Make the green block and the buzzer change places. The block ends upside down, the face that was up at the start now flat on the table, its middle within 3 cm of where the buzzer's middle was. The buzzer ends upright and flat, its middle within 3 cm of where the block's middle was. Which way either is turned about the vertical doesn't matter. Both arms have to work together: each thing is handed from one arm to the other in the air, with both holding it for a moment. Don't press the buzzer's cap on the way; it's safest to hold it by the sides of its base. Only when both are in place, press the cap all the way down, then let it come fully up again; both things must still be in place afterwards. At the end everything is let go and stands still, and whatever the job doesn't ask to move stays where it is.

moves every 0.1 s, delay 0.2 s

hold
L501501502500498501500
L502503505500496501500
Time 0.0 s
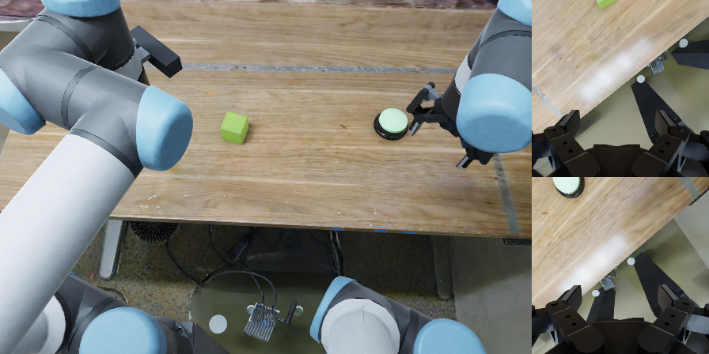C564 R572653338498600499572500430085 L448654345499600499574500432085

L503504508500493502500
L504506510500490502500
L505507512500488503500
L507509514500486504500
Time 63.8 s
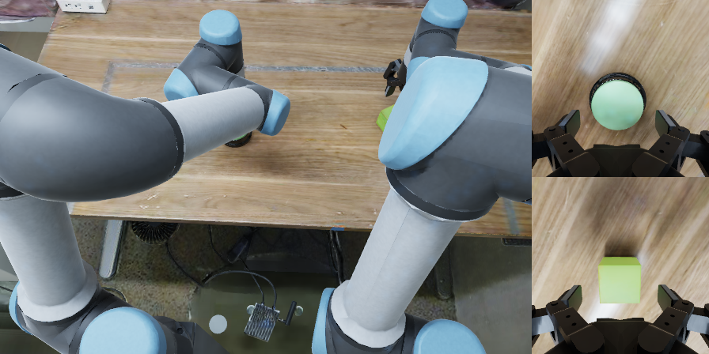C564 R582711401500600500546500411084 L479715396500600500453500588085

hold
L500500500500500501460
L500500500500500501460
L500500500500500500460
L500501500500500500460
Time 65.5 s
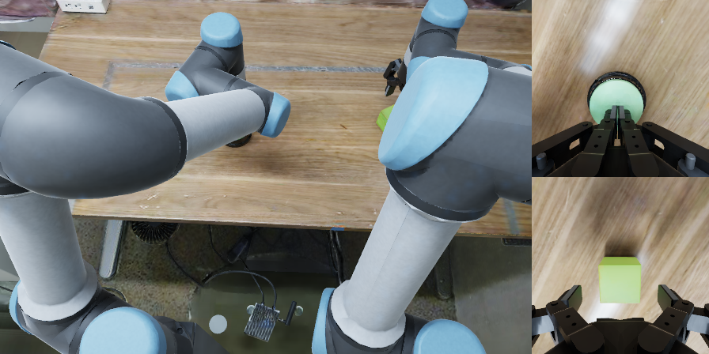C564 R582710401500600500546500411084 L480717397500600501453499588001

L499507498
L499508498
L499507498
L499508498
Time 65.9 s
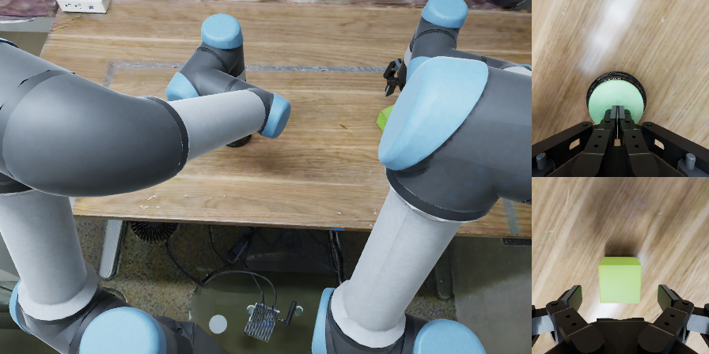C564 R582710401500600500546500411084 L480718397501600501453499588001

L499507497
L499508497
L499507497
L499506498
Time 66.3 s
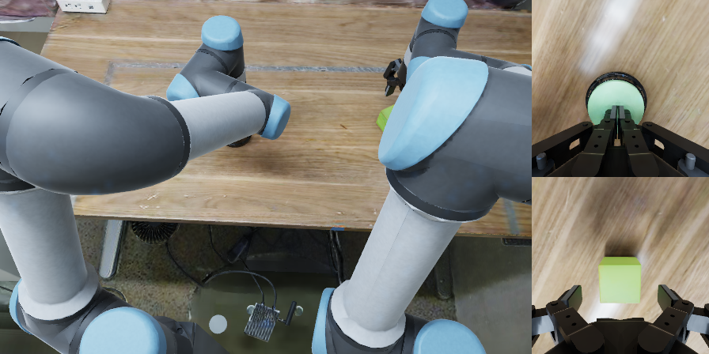C564 R582710401500600500546500411084 L480719397500600501453499588001

L499505498
L499505498
L499503498
hold
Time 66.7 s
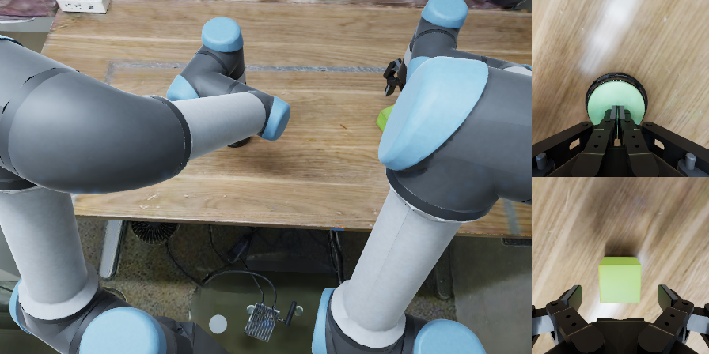C564 R582710401500600500546500411084 L480720397500600501453500588001

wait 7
L500495499
L500489499
L500488499
L500492500
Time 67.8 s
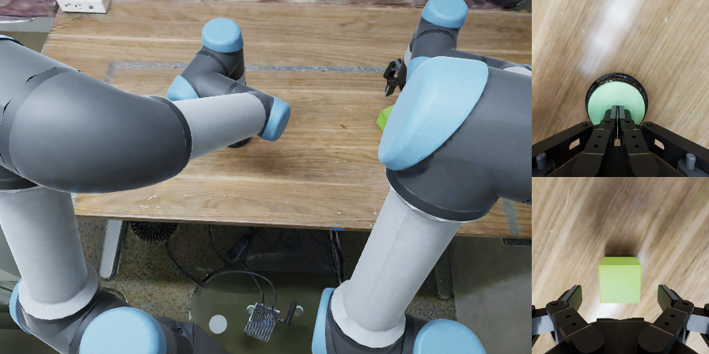C564 R582710401500600500546500411084 L480719396500600500453500588001

L501496501
L501497501
L501497501
L501497501
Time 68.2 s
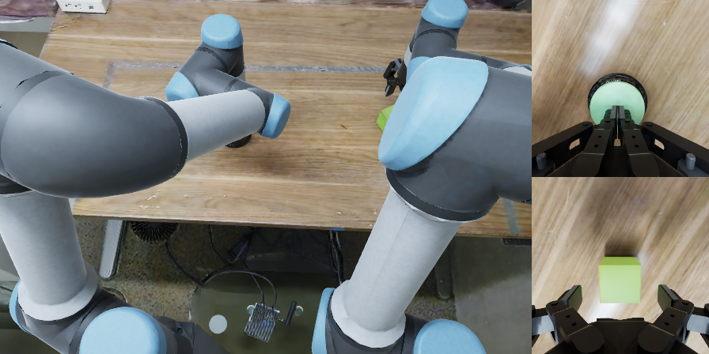C564 R582710401500600500546500411084 L479717396500600500453500588001

L501497501
L501497501
L500498501
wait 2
L500493501500500500540
L500487501500500500540
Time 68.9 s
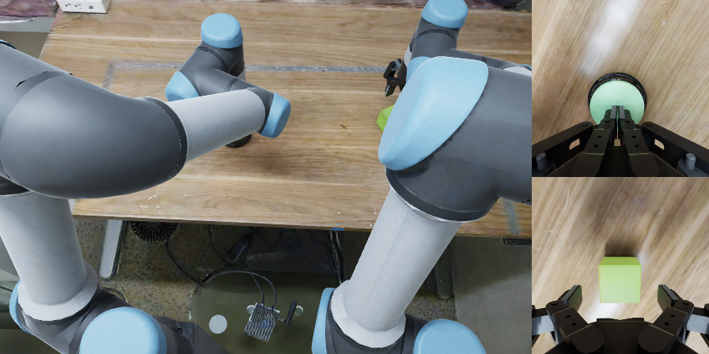C564 R582710401500600500546500411084 L480717396500600500453500588001

L500483501500500500540
L500483500500500500540
L500483500500500500540
L500482501500500500540
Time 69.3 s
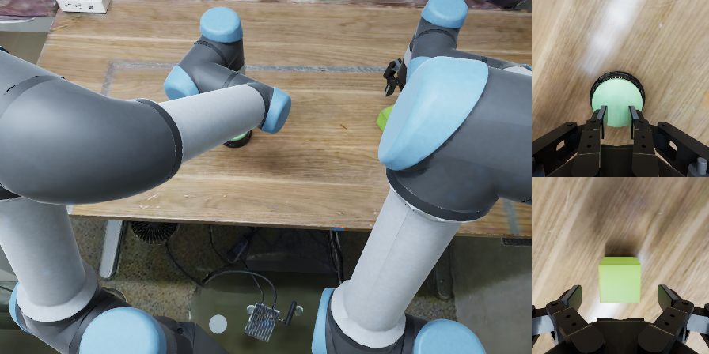C564 R582710401500600500546500411084 L480713396500600500453500588031

L500483501500500500537
L500489501500500500526
L500496500500500500515
hold
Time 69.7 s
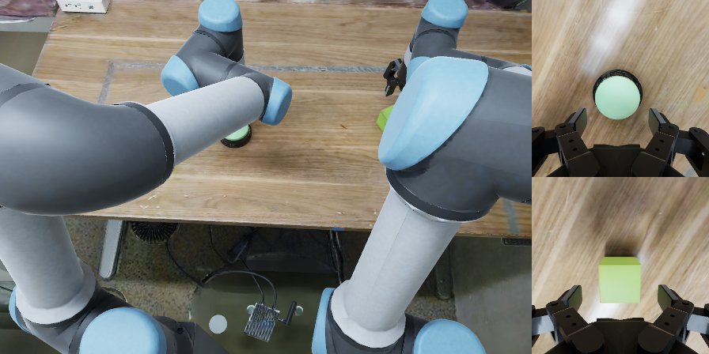C564 R582710401500600500546500411084 L480707396500600500453500588082

hold
hold
hold
hold
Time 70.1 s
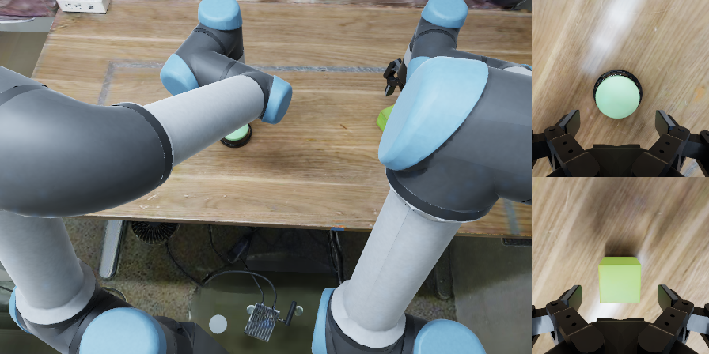C564 R582710401500600500546500411084 L480707396500600500453500588085

hold
hold
hold
hold
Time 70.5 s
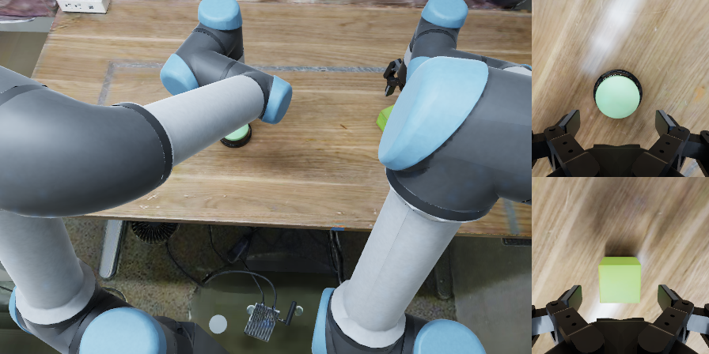C564 R582710401500600500546500411084 L480707396500600500453500588085

hold
hold
hold
hold
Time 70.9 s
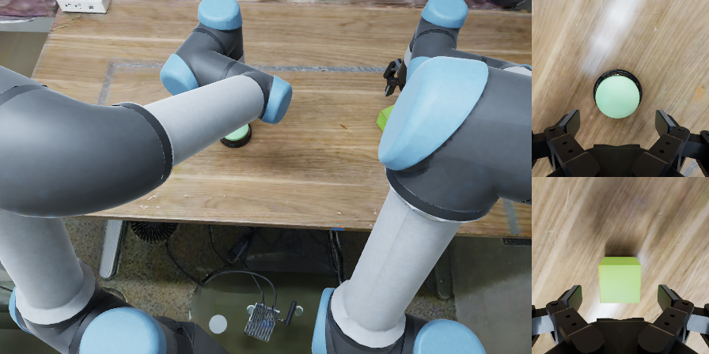C564 R582710401500600500546500411084 L480707396500600500453500588085

done
